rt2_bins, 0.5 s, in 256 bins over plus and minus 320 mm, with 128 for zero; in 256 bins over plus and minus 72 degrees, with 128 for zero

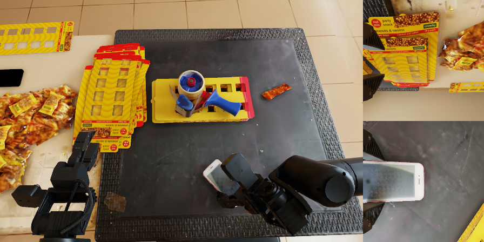R 276 22 26, 25 22 -94, 65 -76 -1, 69. L 407 415 120, 85 -5 -53, 53 -3 85, 41. Camera 190 172 749, 39 -2 -92, -4 -100 0

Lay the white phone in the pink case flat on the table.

0 128 128 124 128 128 128 43 128 128 128 128 128 128 155
